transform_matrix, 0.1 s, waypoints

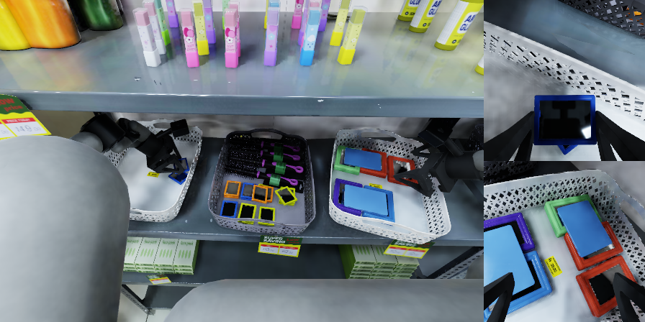R 457 -338 129, 64 38 -67, 68 -69 26, 86. L 544 246 47, 17 -50 -85, -95 -32 0, 51. Base. Camera 64 62 547, 70 0 -72, 0 -100 0
right matrix: 0.363 0.678 0.640 0.457 0.621 -0.688 0.376 -0.338 0.695 0.261 -0.670 0.129; gripper: 0.086
left matrix: 0.272 -0.948 0.167 0.544 -0.803 -0.319 -0.504 0.246 0.531 0.003 -0.847 0.047; gripper: 0.051
base: 0.000 0.000 0.000

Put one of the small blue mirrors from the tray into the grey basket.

right matrix: 0.358 0.681 0.638 0.458 0.620 -0.685 0.383 -0.338 0.698 0.259 -0.667 0.129; gripper: 0.087
left matrix: 0.269 -0.948 0.171 0.552 -0.802 -0.319 -0.505 0.246 0.533 -0.002 -0.846 0.063; gripper: 0.035
